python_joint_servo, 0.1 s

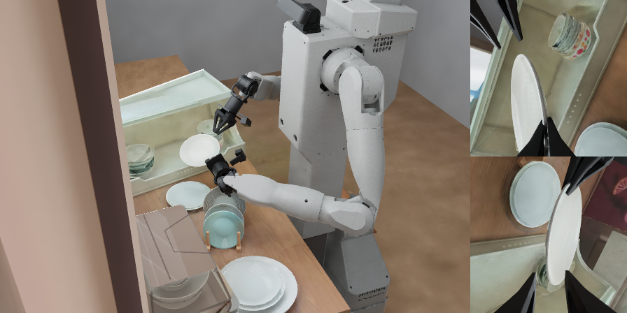R joints 17 -36 13 148 72 -12 75, 366 -152 236, 66 22 -72, 62 37 69, 27. L joints 7 31 -33 -108 -20 -41 44, 413 -52 178, -5 -98 -19, -42 19 -89, 3. Camera 887 1500 1299, -28 -78 -56, -94 34 0
right.servo_j([0.300, -0.623, 0.234, 2.591, 1.259, -0.213, 1.309])
right.gripper.move(0.027)
left.servo_j([0.123, 0.546, -0.581, -1.891, -0.352, -0.713, 0.777])
left.gripper.move(0.003)

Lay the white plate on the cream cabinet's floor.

right.servo_j([0.309, -0.613, 0.262, 2.549, 1.300, -0.218, 1.249])
left.servo_j([0.124, 0.551, -0.585, -1.892, -0.356, -0.710, 0.762])
left.gripper.move(0.000)
